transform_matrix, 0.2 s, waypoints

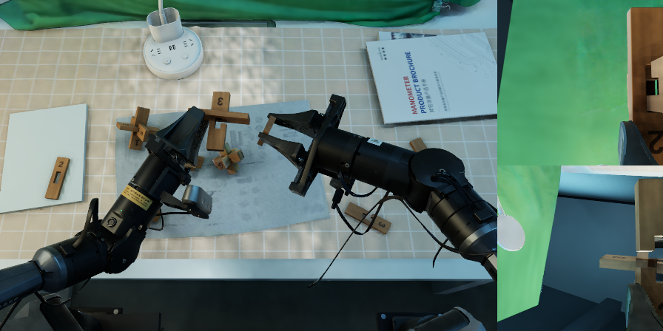R 267 -31 296, 45 85 -27, -89 41 -18, 25. L 287 80 281, 84 -52 15, 12 -9 -99, 24. Camera -21 -4 855, 38 1 -92, 2 -100 0
right matrix: 0.039 -0.894 0.447 0.267 -0.318 0.413 0.853 -0.031 -0.947 -0.176 -0.268 0.296; gripper: 0.025
left matrix: -0.530 0.121 0.839 0.287 -0.848 -0.093 -0.522 0.080 0.015 -0.988 0.152 0.281; gripper: 0.024

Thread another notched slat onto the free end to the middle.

right matrix: 0.032 -0.892 0.450 0.269 -0.311 0.420 0.853 -0.028 -0.950 -0.167 -0.264 0.298; gripper: 0.000
left matrix: -0.534 0.117 0.838 0.287 -0.845 -0.103 -0.524 0.079 0.025 -0.988 0.154 0.281; gripper: 0.000
